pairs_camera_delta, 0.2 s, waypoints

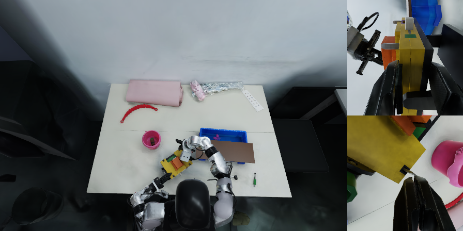R 36 191 1041, -42 36 84, -89 -33 -30, 0. L -21 337 1010, 81 -52 27, 0 46 89, 28. Camera 1146, -1 -47 -88

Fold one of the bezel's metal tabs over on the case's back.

R: position x=-8 y=+10 z=+3 rotation rx=+0.1 ry=+0.5 rz=-0.2 | L: rotation rx=+0.2 ry=+0.3 rz=+0.7 grip=-10
